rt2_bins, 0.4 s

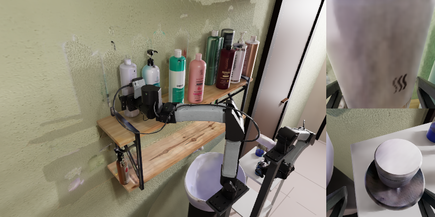R 125 -419 73, 83 -17 -54, -25 -96 -8, 93. L 458 436 847, 100 -7 -2, -7 -100 1, 98. Camera -312 861 1325, 66 -52 -54, -62 -79 1

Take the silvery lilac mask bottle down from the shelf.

0 109 129 140 123 131 128 14 128 128 128 128 128 128 1
